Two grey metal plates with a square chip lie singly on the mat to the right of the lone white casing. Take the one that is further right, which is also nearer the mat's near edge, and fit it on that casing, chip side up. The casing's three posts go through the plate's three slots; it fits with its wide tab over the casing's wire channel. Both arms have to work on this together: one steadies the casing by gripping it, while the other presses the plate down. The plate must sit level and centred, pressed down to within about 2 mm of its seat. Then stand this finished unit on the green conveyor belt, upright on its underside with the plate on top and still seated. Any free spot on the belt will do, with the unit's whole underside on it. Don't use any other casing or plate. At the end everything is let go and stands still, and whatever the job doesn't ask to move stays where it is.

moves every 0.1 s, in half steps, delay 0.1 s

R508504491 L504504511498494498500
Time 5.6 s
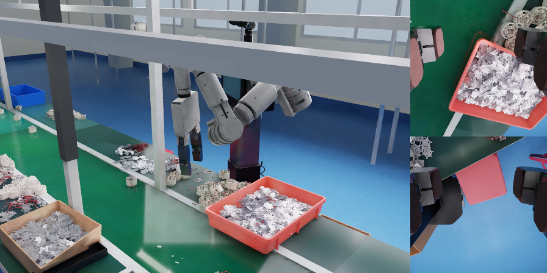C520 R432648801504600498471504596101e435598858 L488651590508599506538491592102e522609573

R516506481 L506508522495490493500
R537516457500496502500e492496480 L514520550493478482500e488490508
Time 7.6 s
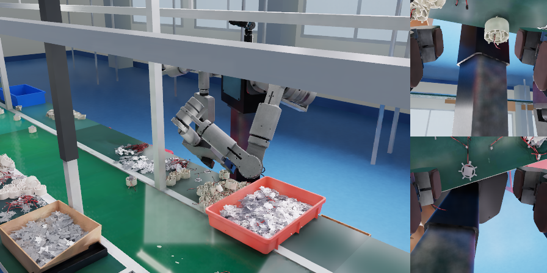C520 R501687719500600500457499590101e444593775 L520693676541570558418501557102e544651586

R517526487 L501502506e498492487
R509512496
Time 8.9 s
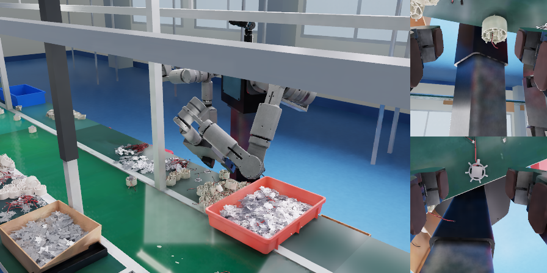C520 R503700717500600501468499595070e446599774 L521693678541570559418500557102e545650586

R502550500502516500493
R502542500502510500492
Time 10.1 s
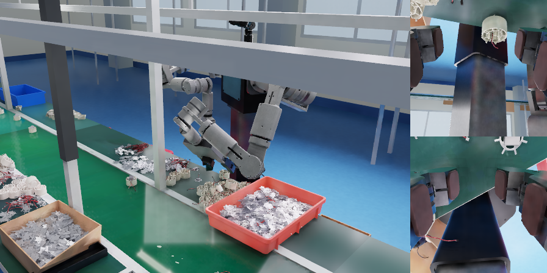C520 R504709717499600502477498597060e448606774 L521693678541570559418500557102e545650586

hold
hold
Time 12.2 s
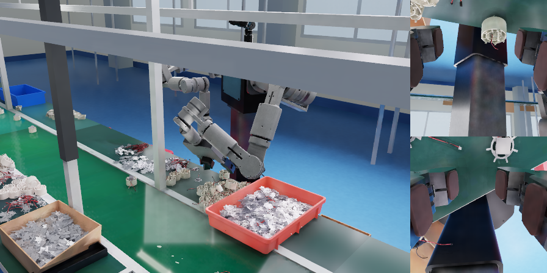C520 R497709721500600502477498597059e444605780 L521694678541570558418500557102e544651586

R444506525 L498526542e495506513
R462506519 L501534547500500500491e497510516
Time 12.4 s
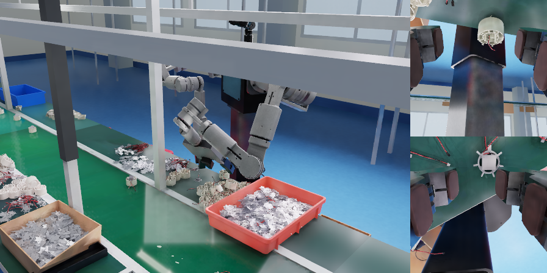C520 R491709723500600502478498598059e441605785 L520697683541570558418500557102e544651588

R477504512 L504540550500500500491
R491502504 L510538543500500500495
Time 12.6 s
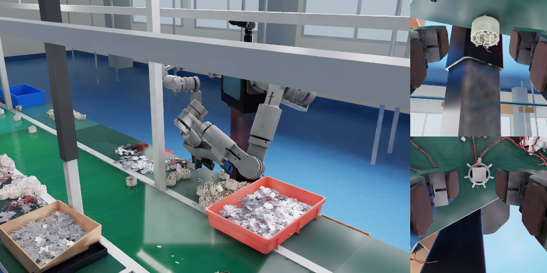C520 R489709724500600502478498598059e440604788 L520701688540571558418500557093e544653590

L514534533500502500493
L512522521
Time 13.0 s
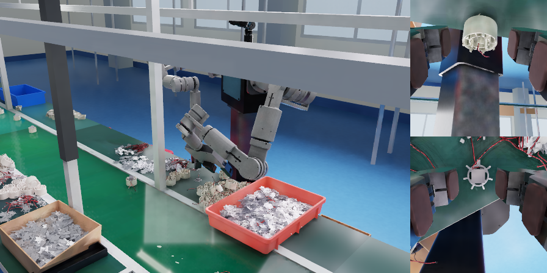C520 R489710725500600502479498598059e439604788 L522706693541571558418500557087e546656593

Le498494489
hold
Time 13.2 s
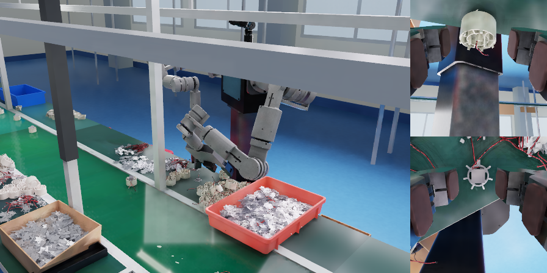C520 R489710725500600502479498598059e439604788 L523706694541570558418500558087e546656593

hold
hold
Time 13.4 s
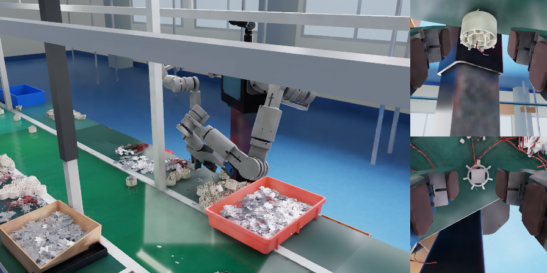C520 R489710725500600502479498598059e439604788 L523706694541570558418500558087e546655593

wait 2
R500506502500500500496 L502504502
R498510502 L503506505
R500514502500500500496 L505510507500500500493
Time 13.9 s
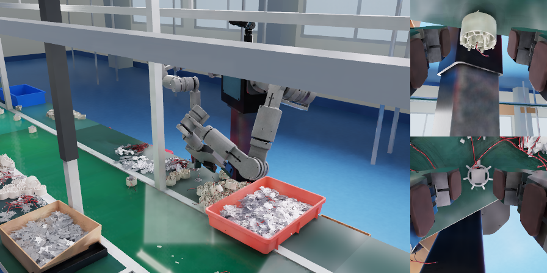C520 R488710725500600502478498598053e439605788 L522707694541570558418500557087e546656593

R500514500 L507514507500500500493
R500512500 L509514508
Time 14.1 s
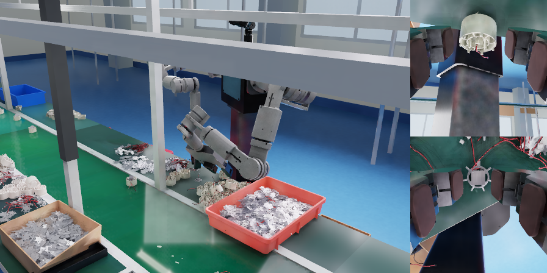C520 R488712725500600502478498598047e439605789 L523708695541570558418500557078e546656593

R500512500 L507514507e504498491
R502510500500500500495 L505510505500500500495e500494488
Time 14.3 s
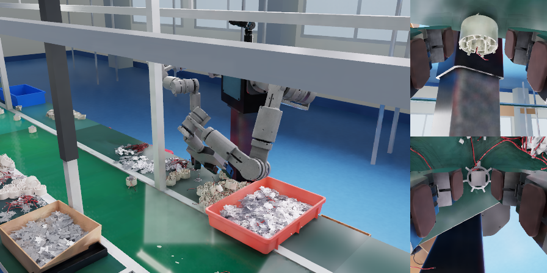C520 R488713724500600502478498598047e439606789 L524710697541570559418500557078e547656593

R500508502500500500495 L507508504500500500494
R500506502 L502504502
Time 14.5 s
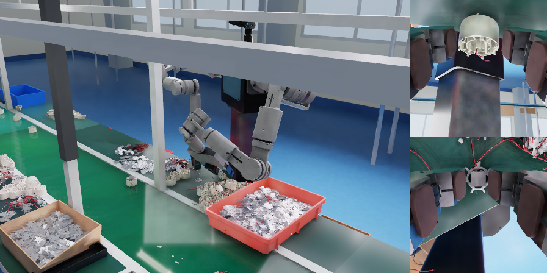C520 R488714725500600502478498598039e440606789 L524710697541570558418500557071e547656592

R500504500
R500502500500500500495 L500500500500500500494
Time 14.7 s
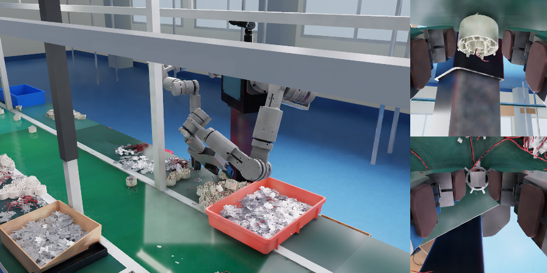C520 R488714725500600502478498598041e440607789 L524711697540570558418500557072e547656592

R500502500500500500494 L502500500500500500494
L500500500
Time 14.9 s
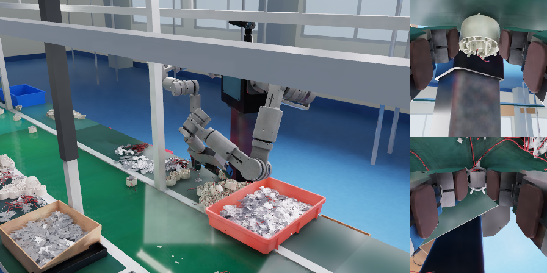C520 R488714725500600502478498598034e440607789 L524711697540570558418500557065e547656592

R500502500 L500500500e494492491
R500504500500500500496 L500500500500500500495e494492489
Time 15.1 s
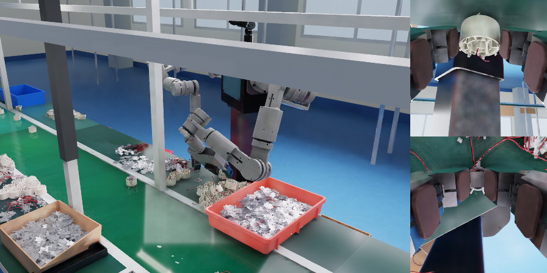C520 R488714725500600502478498598030e440607789 L525711697541570559418500557065e547656592

L501502496498500500495
R500502500
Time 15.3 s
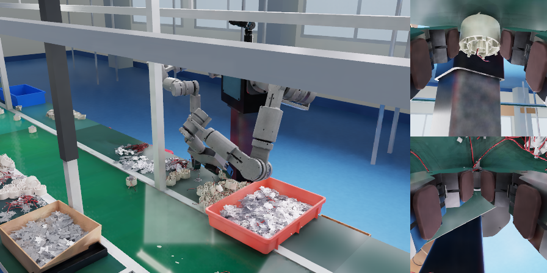C520 R488715725500600502478498598024e440607789 L525711697541570558418500557060e547656591

R500502500
R498502500 L500500500500500500496
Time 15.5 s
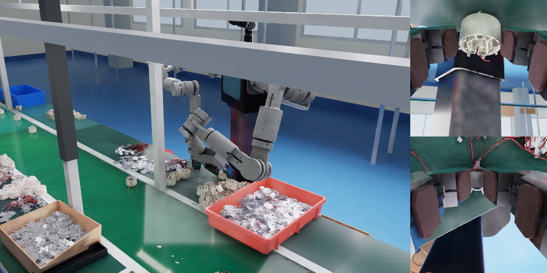C520 R488715725500600502478498598026e440607789 L525711697541570558418500557059e547656591

R500504500
hold
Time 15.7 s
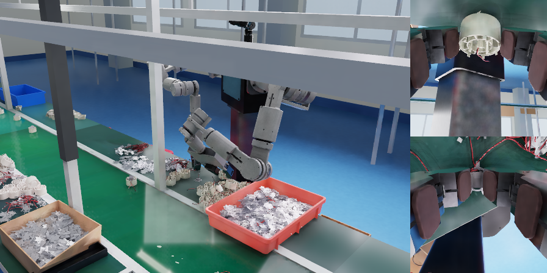C520 R488715725500600502478498598025e440607789 L525711697541570558418500557054e547655591

hold
R500500500500500500496 L500500502500500500496
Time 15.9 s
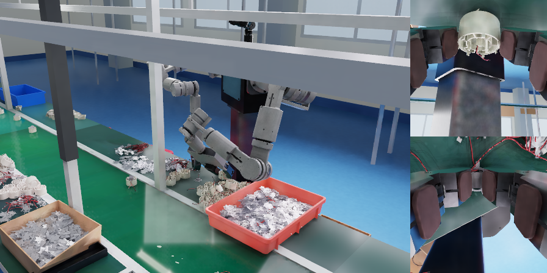C520 R488715725500600502478498598024e440607789 L525711697541571558418500557054e547655591

L500502500
L500500500500500500509
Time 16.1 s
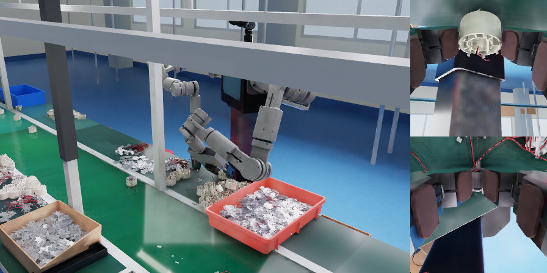C520 R488715725500600502478498598019e440607789 L525711697541570558418500557049e547655591

hold
hold
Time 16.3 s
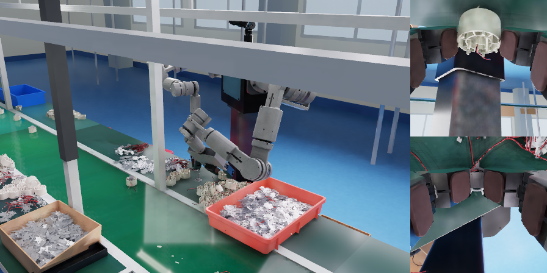C520 R488715725500600502478498598020e440607789 L525711697541570558418500557048e547655591

hold
hold
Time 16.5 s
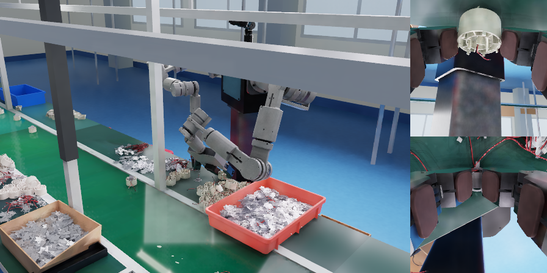C520 R488715725500600502478498598020e440607789 L525711697541570558418500557049e547655591

hold
R498498500e498488498
Re496488497
R498496500
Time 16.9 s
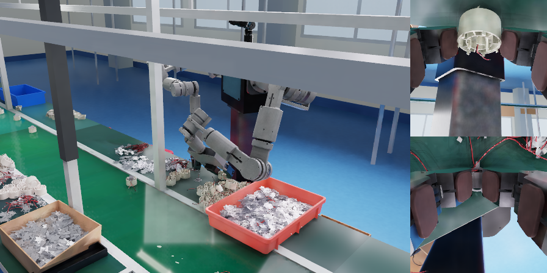C520 R488715725500600502478498598020e439606789 L525711697541570558418500557049e547655591

R500494500
R500492500
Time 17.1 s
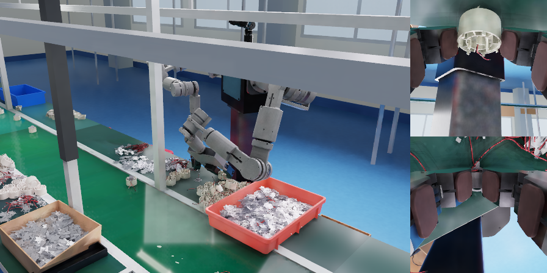C520 R488715725500600502479498598020e439606789 L525711697541570558418500557049e547655591

R500492500
R500488500
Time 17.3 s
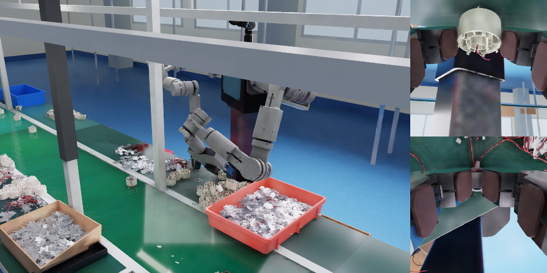C520 R488714725500600502479498598020e439606789 L525711697541570558418500557049e547655591

R500486500
R500484498
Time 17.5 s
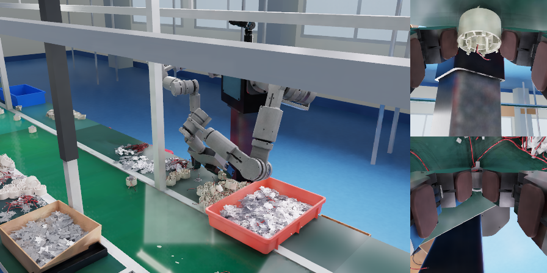C520 R488713725500600502478498598020e439605789 L525711697541570558418500557049e547655591

R500482498
R498484498 Le498494491
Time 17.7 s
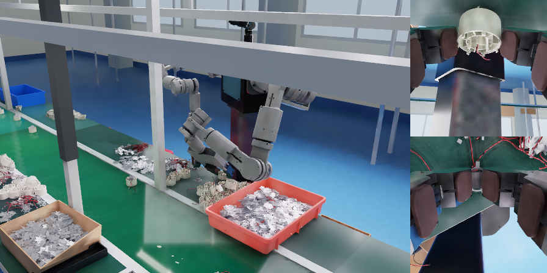C520 R488711725500600502479498598020e439604789 L525711697541570558418500557049e547655590

R500488498 Le498494491
R500494500
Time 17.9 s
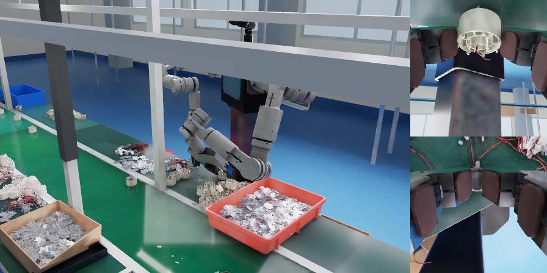C520 R488710725500600502479498598020e439604789 L525711697541570558418500557049e547655590

hold
hold
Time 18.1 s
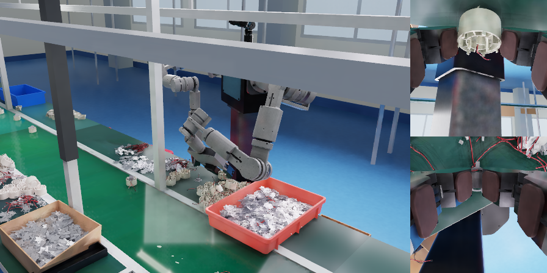C520 R488710725500600502478498598020e439603789 L525711697541571558418500557049e546655590

hold
R500498498500498500500 L496498501
R500498498500494500500 L493496503
R500494500500484500500 L477494514
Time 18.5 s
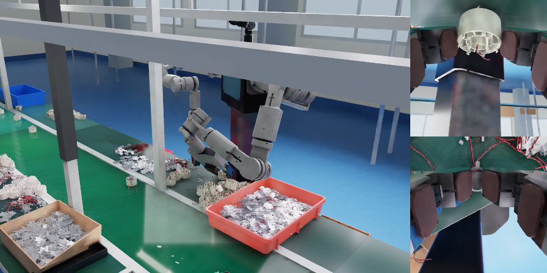C520 R488709725500600502477498597020e439603788 L524711696541571558418500557049e545654590

R502492500500474500500 L461494523
R502490498500464500500 L451498529
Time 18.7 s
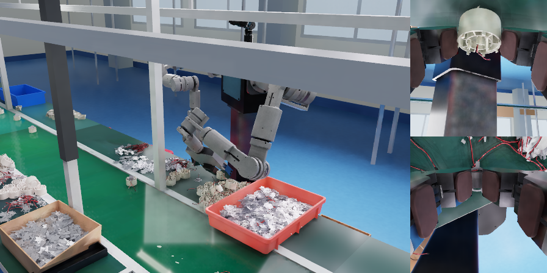C520 R488708725500600502468498595020e439602788 L520710698541571558418501557049e542653592

R502486498500456500500 L445502532
R503484496500450500500 L458506524
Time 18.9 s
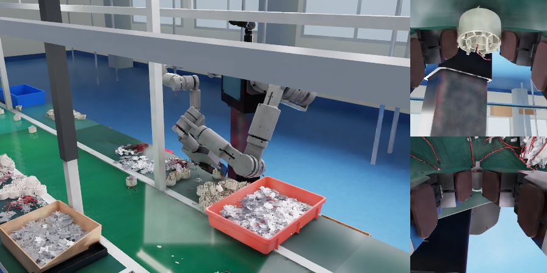C520 R489707725500600502452498588020e438600788 L514711702541571558418501557049e538652596

R503484496500446500500 L472508517
R502484498500444502500 L486506509
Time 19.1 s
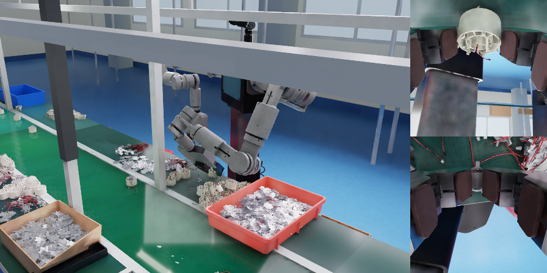C520 R489705724499600501434498575020e438598787 L512712703541570558418501557048e535651598

R502484498500444502500 L495506503e501508515
R505484497500446500500 Le504508511
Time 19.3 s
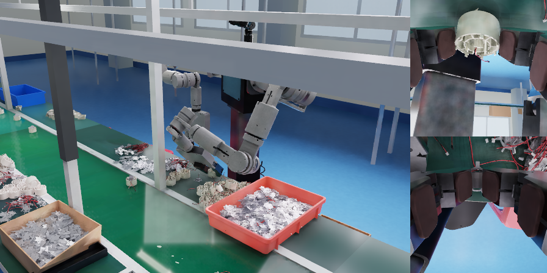C520 R489704724498600501419498559020e438596786 L511712704541571558418500557049e535652599

R502484498500446500500
R502482498500444500500
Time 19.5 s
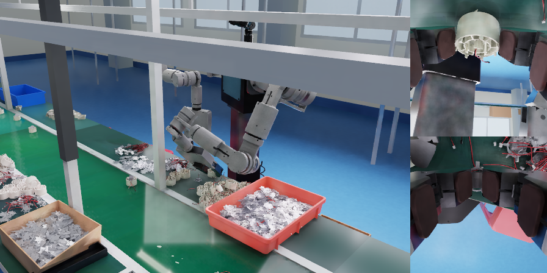C520 R490702724498600501409498541020e438594786 L511712704541571558418501557048e535652600

R502482498500444500500
R503484496500444500500
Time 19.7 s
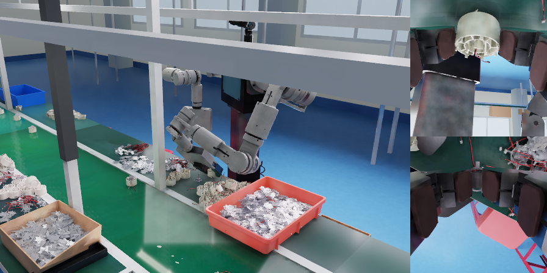C520 R490700724498600501402498519020e438592785 L511712704541571558418500557048e535652600

R505484497500446500500
R505484497500446500500e501496496
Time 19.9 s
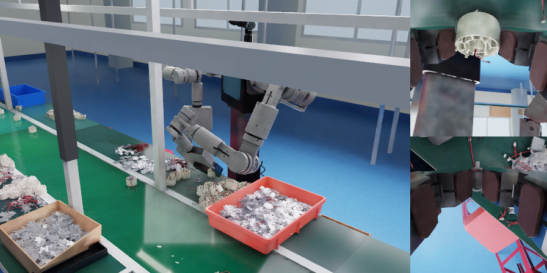C520 R491698724498600500400499498020e438591785 L511712704541571558418500557048e535652600

R505484495500444500500e501496496
R509488494500444500500
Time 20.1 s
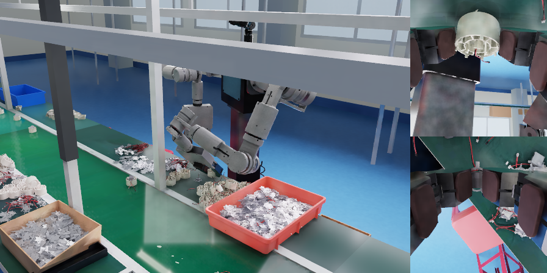C520 R491697723499600500403499476020e439590784 L511712704541571558418500557048e535652600

R509490494500446500500
R512490492500446500500
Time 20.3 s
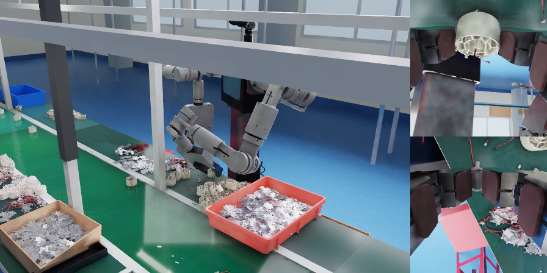C520 R492696723499600500410499455020e439589783 L511712704541571558418500557048e535652600

R514492491500444500500
R515494489500444500500
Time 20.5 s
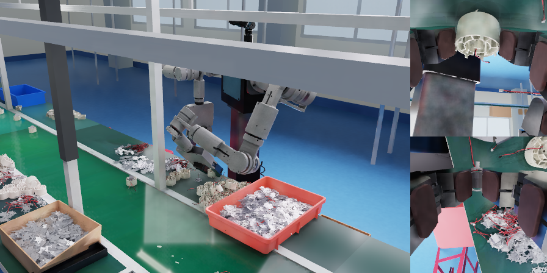C520 R494695722499600499422499437020e440588782 L511712704541571558418500557048e535652600

R514494491500446500500
R516492491500446500500 Le502506509
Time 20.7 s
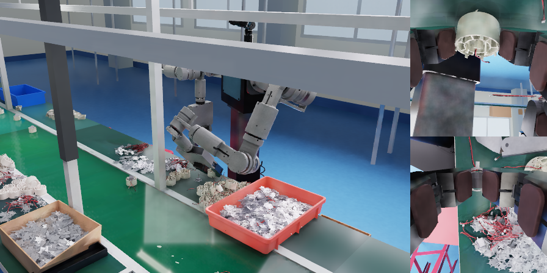C520 R495694721499600499438499422020e440587780 L511712704541571558418500557048e535652600

R516494489500444500500 Le502506509
R515494489500444500500
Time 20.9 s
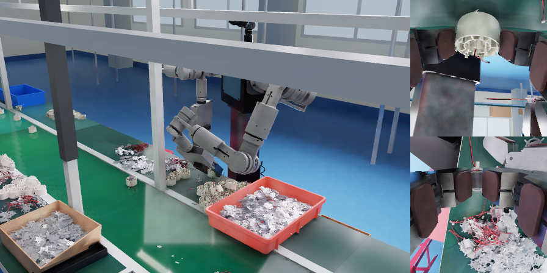C520 R497693720500600499456499410020e441587779 L511712704541571558418500557048e535653601

R514494491500446500500
R516494491500446500500e509506486
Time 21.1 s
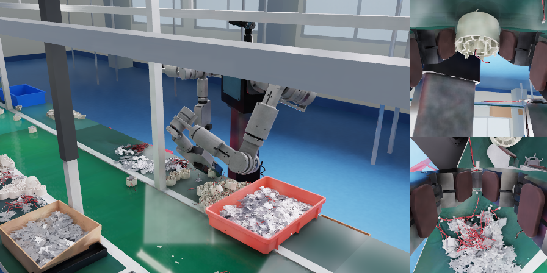C520 R498693719500600499476499403020e442586777 L511712704541571558418500557048e535653601

R516494489500444500500e509508486
R517494487500444500500
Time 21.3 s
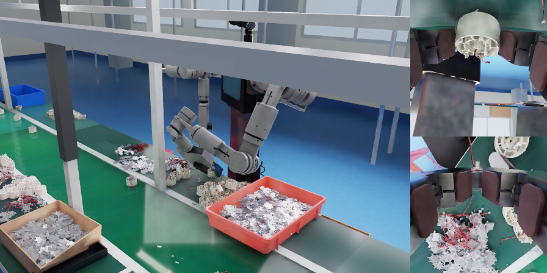C520 R500692718500600499498499400020e443586776 L511712704541571558418500557048e535653601

R515494489500446500500
R518498483500446500500
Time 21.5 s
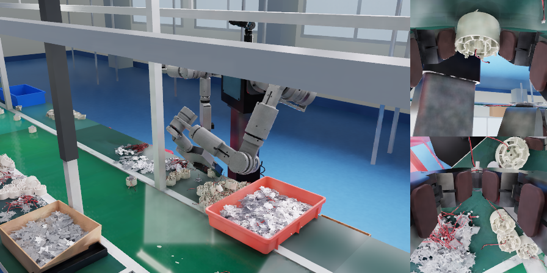C520 R502691716500600499520499402020e444586774 L511712704541571558418500557048e535653601

R519502477500444500500
R522508472500446500500
